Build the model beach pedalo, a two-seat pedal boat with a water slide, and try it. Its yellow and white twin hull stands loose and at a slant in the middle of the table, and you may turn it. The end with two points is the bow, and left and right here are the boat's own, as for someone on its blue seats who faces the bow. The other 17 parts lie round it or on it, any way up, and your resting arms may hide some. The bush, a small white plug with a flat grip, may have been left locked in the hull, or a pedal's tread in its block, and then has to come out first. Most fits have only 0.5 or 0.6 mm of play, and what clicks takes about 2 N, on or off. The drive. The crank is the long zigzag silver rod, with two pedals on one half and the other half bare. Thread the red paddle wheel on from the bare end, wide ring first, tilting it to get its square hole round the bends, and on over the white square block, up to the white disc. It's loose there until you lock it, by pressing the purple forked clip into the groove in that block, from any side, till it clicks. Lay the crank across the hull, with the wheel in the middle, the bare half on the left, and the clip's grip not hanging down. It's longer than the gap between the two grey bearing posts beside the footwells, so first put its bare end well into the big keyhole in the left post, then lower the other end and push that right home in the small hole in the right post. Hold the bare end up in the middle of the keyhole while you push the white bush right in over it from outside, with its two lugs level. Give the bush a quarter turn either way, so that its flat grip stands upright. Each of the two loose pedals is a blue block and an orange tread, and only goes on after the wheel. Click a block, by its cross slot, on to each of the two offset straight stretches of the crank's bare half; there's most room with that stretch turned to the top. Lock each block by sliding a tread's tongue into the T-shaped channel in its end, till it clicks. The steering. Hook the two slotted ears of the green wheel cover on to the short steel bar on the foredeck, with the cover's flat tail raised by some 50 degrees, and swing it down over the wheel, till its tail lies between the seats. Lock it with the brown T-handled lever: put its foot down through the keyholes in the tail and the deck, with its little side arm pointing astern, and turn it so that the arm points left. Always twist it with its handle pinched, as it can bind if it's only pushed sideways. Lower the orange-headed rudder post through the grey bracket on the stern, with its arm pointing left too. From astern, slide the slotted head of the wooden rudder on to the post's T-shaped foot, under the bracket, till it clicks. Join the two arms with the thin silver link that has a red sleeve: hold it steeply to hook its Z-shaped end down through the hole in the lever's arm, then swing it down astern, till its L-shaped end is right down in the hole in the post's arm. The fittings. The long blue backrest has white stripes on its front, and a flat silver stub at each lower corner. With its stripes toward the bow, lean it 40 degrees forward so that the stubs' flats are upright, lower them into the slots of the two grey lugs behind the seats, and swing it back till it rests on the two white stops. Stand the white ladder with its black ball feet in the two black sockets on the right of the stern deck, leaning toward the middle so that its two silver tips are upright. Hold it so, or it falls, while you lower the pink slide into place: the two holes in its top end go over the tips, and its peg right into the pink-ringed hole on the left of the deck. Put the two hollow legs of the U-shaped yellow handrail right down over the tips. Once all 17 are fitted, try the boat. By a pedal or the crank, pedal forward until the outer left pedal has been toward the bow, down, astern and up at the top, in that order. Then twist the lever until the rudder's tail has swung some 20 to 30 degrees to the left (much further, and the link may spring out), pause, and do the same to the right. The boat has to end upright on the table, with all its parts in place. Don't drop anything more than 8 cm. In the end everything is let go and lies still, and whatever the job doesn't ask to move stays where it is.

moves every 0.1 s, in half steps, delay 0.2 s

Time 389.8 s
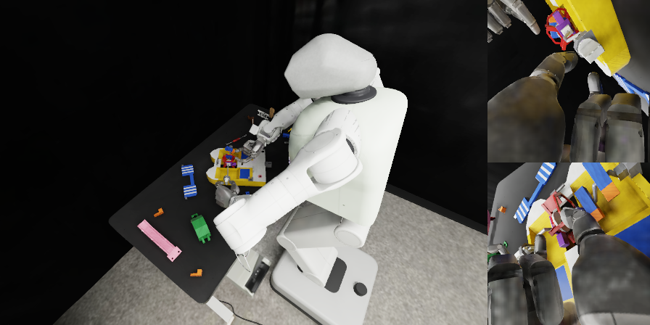C548 R493708449403522502501498600034e600642490 L481716406503549587402517494025e500636311

R496478519519492510500
R497484514514494508500
R497484514515496507523
R497480516520494507523
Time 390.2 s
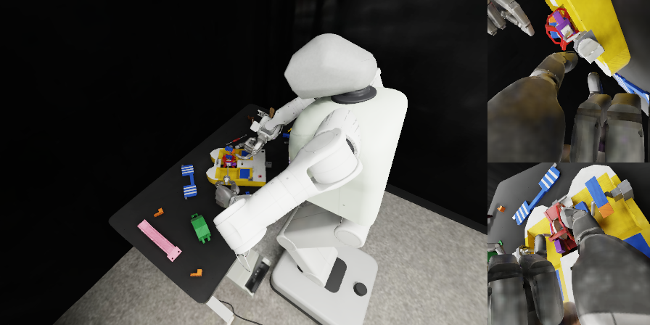C548 R493704452401516499497485599034e601638493 L481716406503549587402517494025e500636311

R496478519523492509512
R496486512513494506500
R496486512513494506500
R497482516521492509500
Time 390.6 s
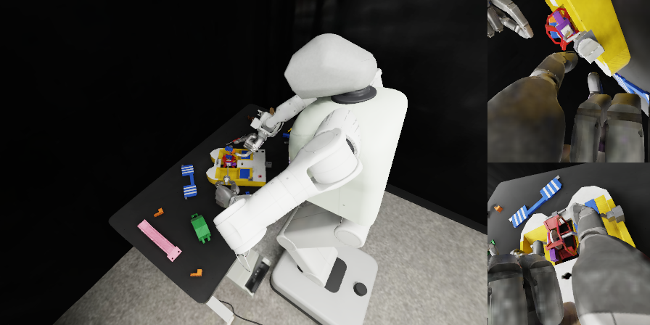C548 R493701455401512497494473596055e602636494 L481716406503549587402517494025e500636311

R499480520523492510500
R499480520523492509500
R497480520524492508500
R498482518523494509500
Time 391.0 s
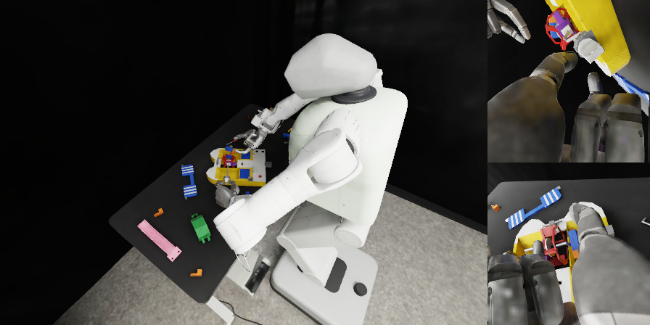C548 R493697459401506492490457590055e603632496 L481716406503549587402517494025e500636311

R498482518523492509500
R499482520525492510500
R499482520523492509500
R501484519523492509500
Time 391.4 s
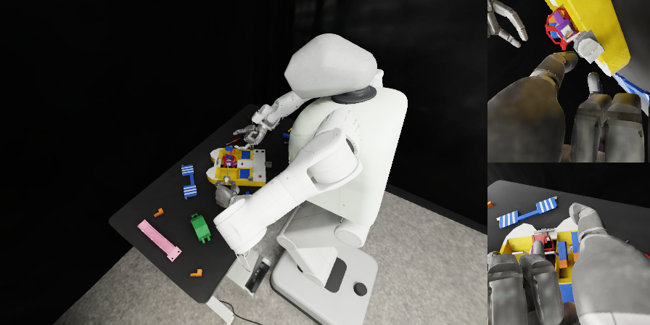C548 R492693463401501486489441580055e604629497 L481716406503549587402517494025e500636311

R501482519527492509500
R500484517522494507500
R499484520522494507500
R501484521527492509500
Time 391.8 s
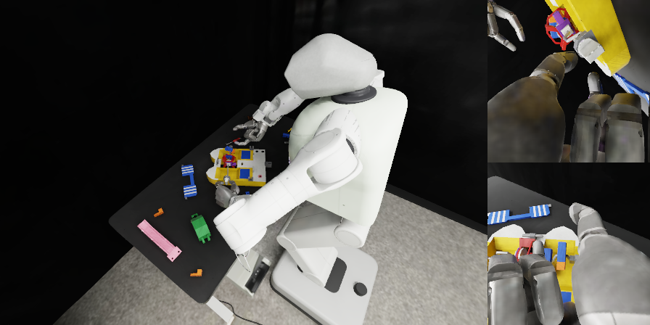C548 R492690466402498481488429569055e605626498 L481716406503549587402517494025e500636311

R501486519522494507500
R501486519522494507500
R501486521529492508500
R501488519524494506500
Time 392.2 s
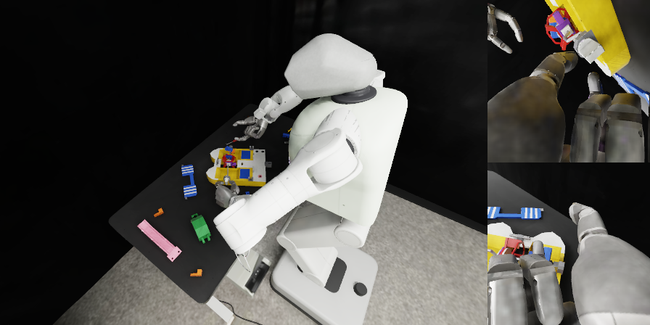C548 R493686470403496475489416553055e606623499 L481716406503549587402517494025e500636311

R501488519522494507500
R502486523528492506500
R503488518522494507500
R503488518522496507500
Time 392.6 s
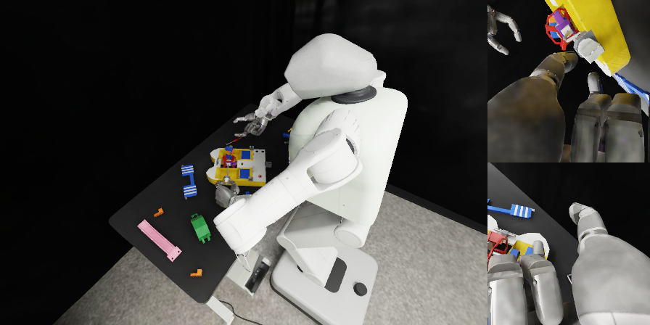C548 R493684474405497469491407535055e607620500 L481716406503549587402517494025e500636311

R504488522528494506500
R501490519523494504500
R503492520524494506500
R505492524529494508500
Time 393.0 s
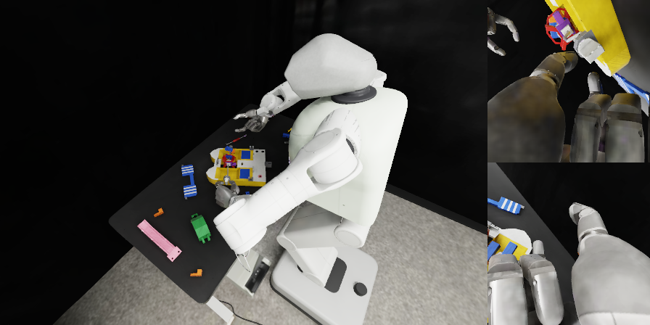C548 R493681478407498464495402519055e609618501 L481716406503549587402517494025e500636311

R503492518521496505500
R504494516520496503500e499482503
R505494519526494505500
R503490518524494506500
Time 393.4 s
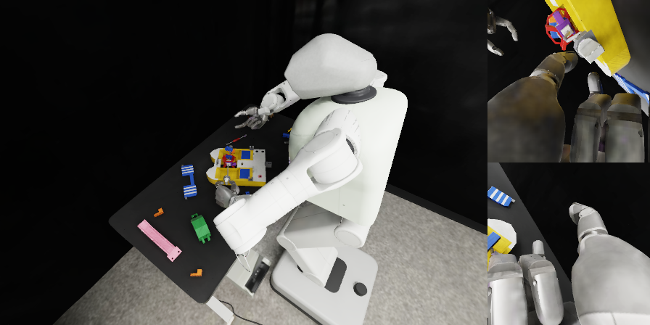C548 R495681482408502461498400501055e610616501 L481716406503549587402517494025e500636311

R504494516521496505500
R504496516521496505500
R504498516519496504500
R503498514516496503500
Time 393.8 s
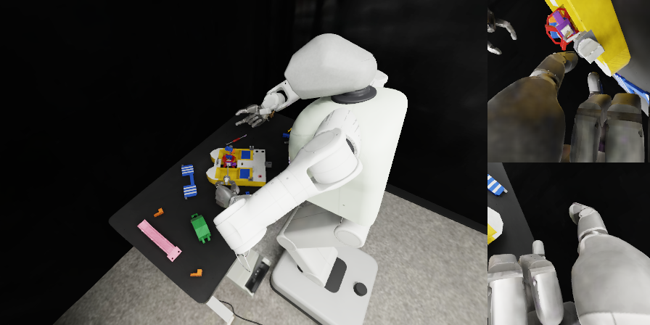C548 R495679485410505457502401484055e610613502 L481716406503549587402517494025e500636311

R503498507509498501500
R503498507509498501500
R504500509513498501500
R504500511514498503500
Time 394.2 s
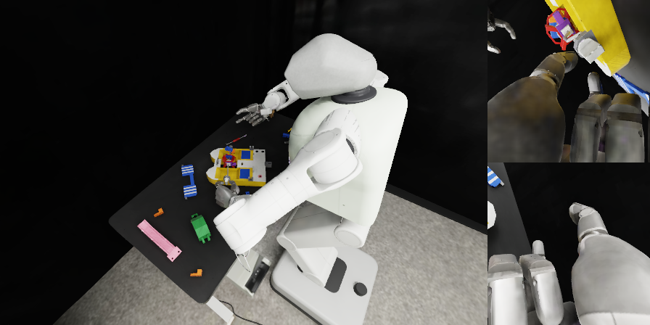C548 R496679487411508456504403475056e611612502 L481716406503549587402517494025e500636311

R504500509511498502500
R503498507510498503500
R503498507510498503500
R502500506507498502500
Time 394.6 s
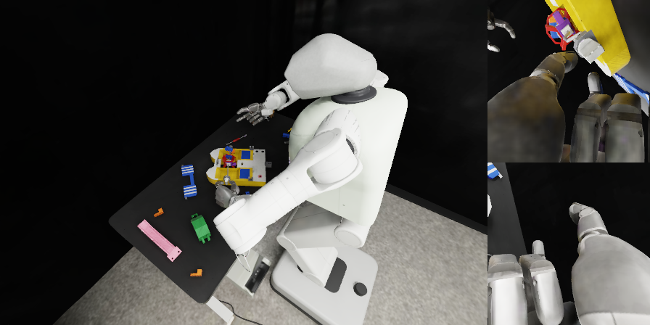C548 R497679489411510455506406467056e611612502 L481716406503549587402517494025e500636311

R502500506507498502500
R502500506509498501500
R503500507509498501500
R503500507509498501500
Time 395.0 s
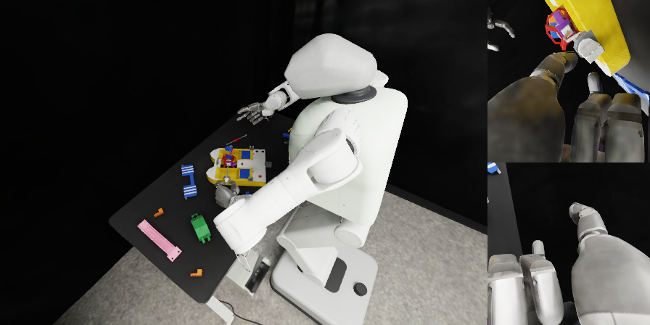C548 R497679490412512454508408462056e612612502 L481716406503549587402517494025e500636311

R503500507509498501500
R502500506510498503500
R502500506510498503500
R505502507509498501500
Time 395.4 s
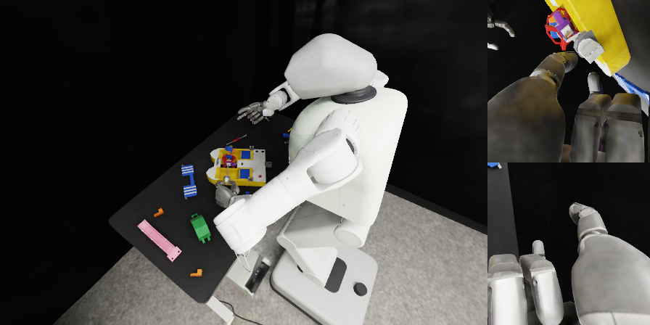C548 R498679491413514453509410456056e612611502 L481716406503549587402517494025e500636311

R502500506506498500500
hold
hold
hold
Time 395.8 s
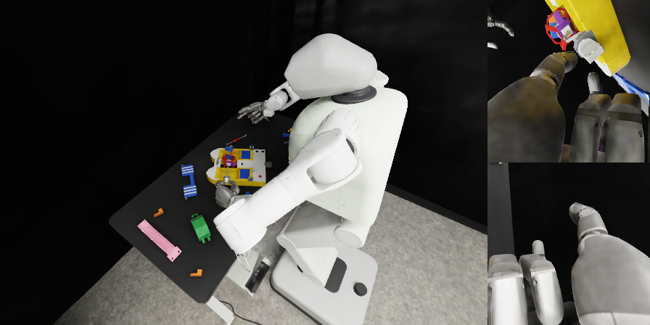C548 R498679492413515453511413452056e612611502 L481716406503549587402517494025e500636311

hold
R508504510516496503500
R515506518532490505500
R518508519536488504500
R518510519536488504500
R511506513520494503500
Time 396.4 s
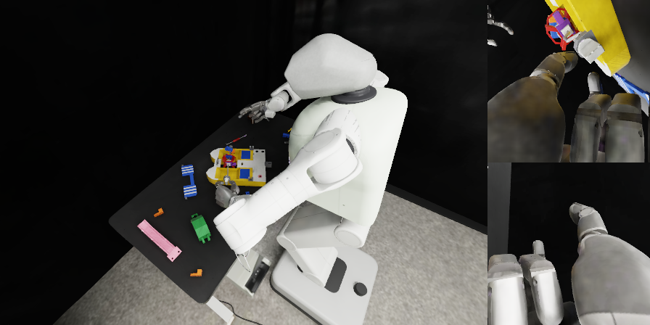C548 R501680495416523451516424438056e613610502 L481716406503549587402517494025e500636311

R512508510518492502500
R517512511527488503500
R514508510522492500500
R514510508520492501500
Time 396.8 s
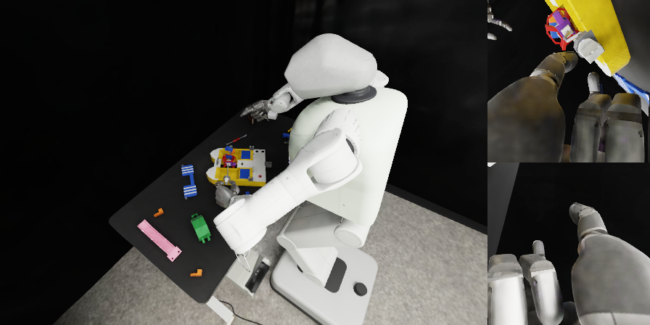C548 R504682497419529450521435427056e614610502 L481716406503549587402517494025e500636311

R518514508524488502500
R518514508522490500500
R517512506521490499500
R519514506521488499500
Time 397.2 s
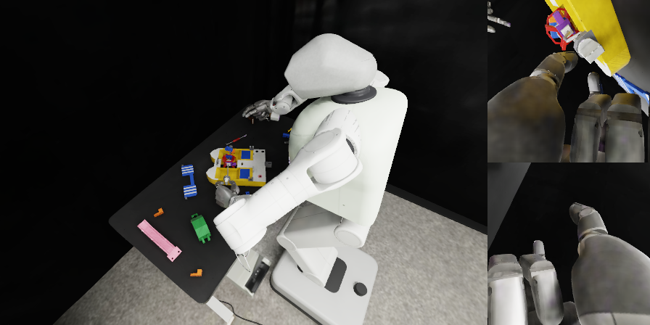C548 R508685499423538449528449419056e615609502 L481716406503549587402517494025e500636311

R520514507522488500500
R522516507521488499500e496488500
R521516505520488497500e494488500
R519512504521486499500
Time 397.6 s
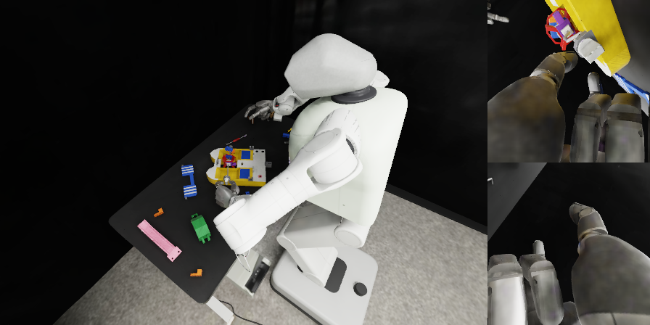C548 R513689500428547449535462414056e615608502 L481716406503549587402517494025e500636311

R514510503513490499500
R514510503513492499500
R520514501516488498500
R522516502516488498500
